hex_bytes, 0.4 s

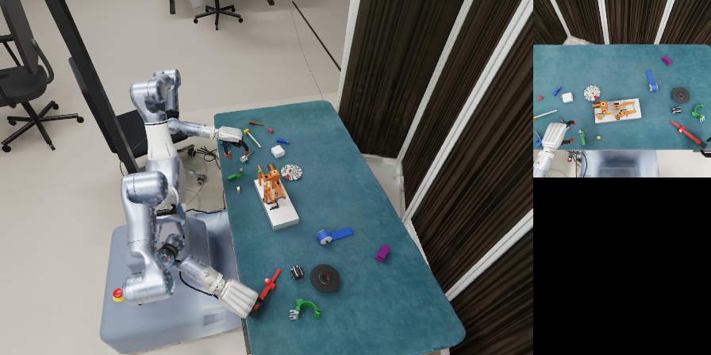R -68 1041 401, 29 82 50, 88 -2 -48, 48, tips -24 92 115, -39 131 134, -34 78 77, -48 82 64, -65 80 58. L -138 1021 1043, 24 87 -43, 97 -20 13, 59, tips -4 89 127, 11 136 149, 13 82 71, 32 78 72, 49 80 66. Camera 1142, -1 75 67, 100 1 0

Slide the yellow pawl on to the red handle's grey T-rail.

7CC7DD8058067EE84E90880080080080080080080080080080080080080080080067F76FA399677F78188587FD8227E08047CD7FD800800800800800800800800800
